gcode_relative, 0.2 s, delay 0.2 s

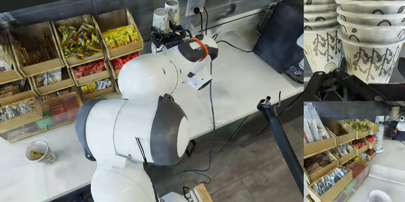R 687 -329 344, 98 11 16, -11 99 0, 84. Camera 0 -6 860, 52 -21 -83, -39 -92 -1

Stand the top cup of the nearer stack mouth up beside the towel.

G91 G1 X0.6 Y0.1 Z-0.1 A0.0 B-0.2 C-0.1 S74.8
